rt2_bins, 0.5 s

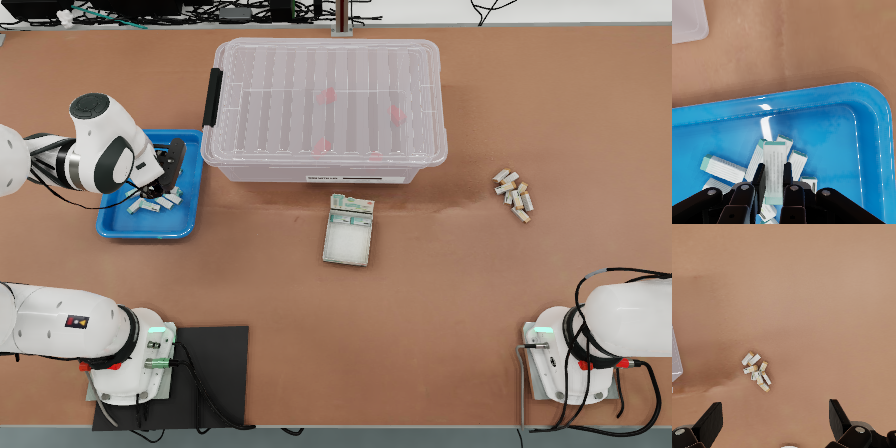R 518 -595 529, -4 0 -100, -13 -99 0, 89. L 372 478 88, 0 1 -100, -99 15 0, 18. Camera -82 21 1040, 35 1 -94, 0 -100 -1

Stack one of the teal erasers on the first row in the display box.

0 128 128 128 128 128 128 0 101 89 132 128 128 130 255
